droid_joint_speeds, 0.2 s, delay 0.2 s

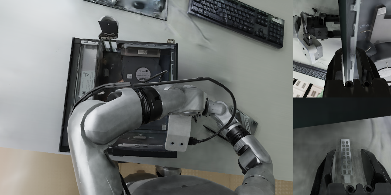R joints -28 -45 54 33 44 -24 49, 281 -91 19, 28 87 -40, 95 -30 0, 38. L joints -111 32 -94 -3 -8 -14 -60, 244 -53 154, 13 -27 -95, 10 96 -26, 19. Camera 152 200 700, 19 -31 -93, -6 -95 30

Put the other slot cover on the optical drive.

[0.00, 0.06, 0.00, 0.11, -0.02, -0.06, 0.02, 0.55, 0.00, 0.00, 0.00, 0.00, 0.00, 0.00, 0.00, 1.00]
